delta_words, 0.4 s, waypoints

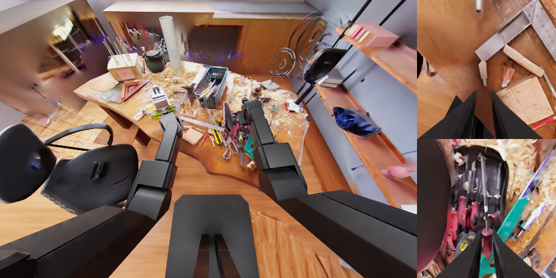R 220 529 409, 20 95 22, 97 -23 11, 16. L -182 553 350, -11 97 22, 88 -1 48, 23. Base. Camera 596, 0 87 50, 100 0 0

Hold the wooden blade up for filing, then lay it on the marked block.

R up 1 away 1 tipaway 0 close 16 L left 8 down 6 away 4 tipnear 1 ccw 4 tipright 1 open 1 B500500500
